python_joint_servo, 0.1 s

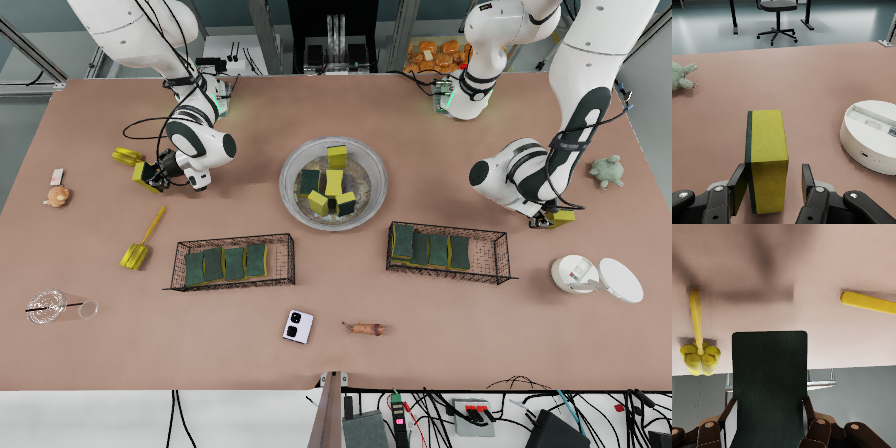R joints 20 12 2 -150 -64 106 -15, 353 -613 106, 4 -91 -41, 100 3 3, 55. L joints 2 22 -6 -134 85 119 -154, 503 693 83, 17 84 -52, 98 -19 2, 49. Camera 829 25 931, -34 -1 -94, 0 100 -1
right.servo_j([0.353, 0.215, 0.038, -2.610, -1.114, 1.850, -0.260])
right.gripper.move(0.055)
left.servo_j([0.033, 0.378, -0.108, -2.337, 1.482, 2.078, -2.692])
left.gripper.move(0.049)

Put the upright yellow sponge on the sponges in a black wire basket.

right.servo_j([0.277, 0.081, 0.006, -2.398, -0.758, 1.906, -0.516])
right.gripper.move(0.015)
left.servo_j([0.094, 0.164, -0.123, -2.384, 1.107, 2.167, -2.416])
left.gripper.move(0.052)
